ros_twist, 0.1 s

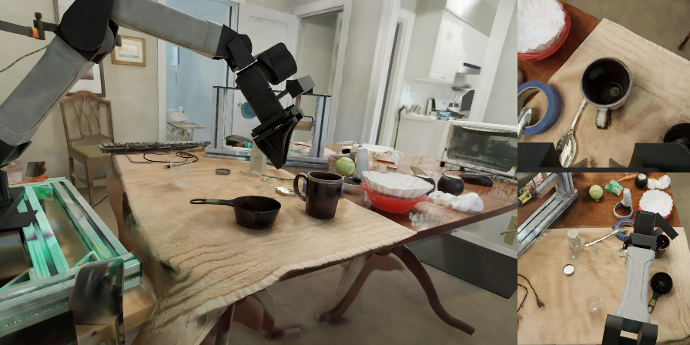R 533 -124 101, 49 -36 -80, -75 -63 -18, 24. Camera 204 -655 232, 45 86 -25, 89 -45 8

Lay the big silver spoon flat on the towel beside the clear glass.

twist: {linear: {x: 0.120, y: 0.080, z: -0.049}, angular: {x: -0.01, y: -0.34, z: -0.58}}
gripper: {position: 0.024}
